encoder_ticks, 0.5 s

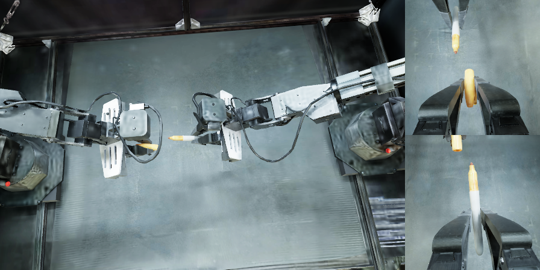R joints 0 -3 33 -4 6 5, -1 6 176, 0 79 -61, 100 1 1, 10. L joints -8 -21 36 10 39 -14, -23 111 209, 3 -60 -80, -100 -1 -3, 12. Camera -235 3 863, 33 -2 -94, -9 -100 -1
2046,2011,2426,1997,2120,2100,10,1961,1813,2454,2164,2486,1886,12

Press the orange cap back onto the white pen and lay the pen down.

2046,2011,2426,1997,2120,2100,0,1998,1792,2489,2194,2389,1852,0
